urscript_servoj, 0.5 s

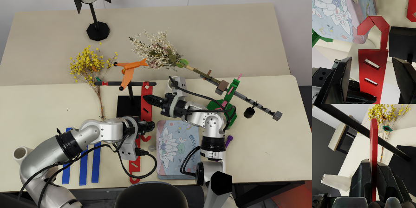R joints -55 -7 -18 12 64 74 -1, 381 8 152, 49 83 -25, 39 -47 -79, 5. L joints -85 60 -67 -12 35 -32 -44, 305 21 122, 40 -46 -79, 28 88 -37, 49. Camera -9 -3 864, 46 -2 -89, -5 -100 -1
servoj([-0.9565, -0.1293, -0.3214, 0.2134, 1.1142, 1.2913, -0.0246]) # right
rq_move(239) # right
servoj([-1.4783, 1.0536, -1.1692, -0.2078, 0.6132, -0.5557, -0.7668]) # left
rq_move(103) # left

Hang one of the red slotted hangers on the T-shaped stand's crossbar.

servoj([-0.9114, -0.0933, -0.2690, 0.0575, 1.0562, 1.2375, -0.1047]) # right
rq_move(255) # right
servoj([-1.5172, 1.1940, -1.1267, -0.2872, 0.4934, -0.6019, -0.7906]) # left
rq_move(104) # left
